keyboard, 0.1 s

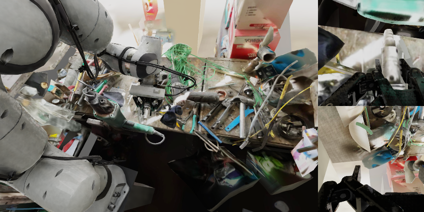R 431 307 162, 15 87 46, -94 -1 33, 88. L -163 678 343, -23 87 -45, -97 -19 12, 34. Camera 700, -13 87 48, 99 15 0

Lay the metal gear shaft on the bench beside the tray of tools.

L> d1 r7 w2 i5 l1 x33
